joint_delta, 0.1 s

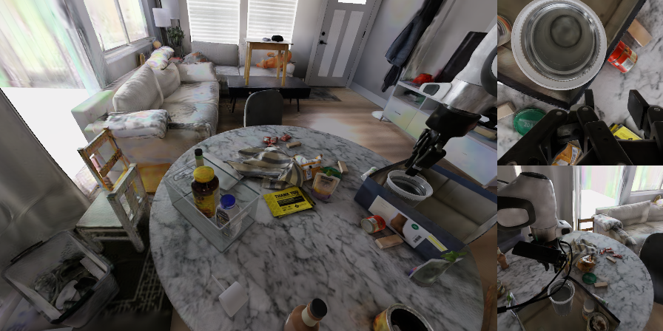R joints -4 -4 -22 -134 3 133 -48, 456 -212 214, 3 4 -100, -32 95 3, 39. Camera 431 387 515, 59 -52 -62, -63 -78 5

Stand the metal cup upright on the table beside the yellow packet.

R489528488533488482471501
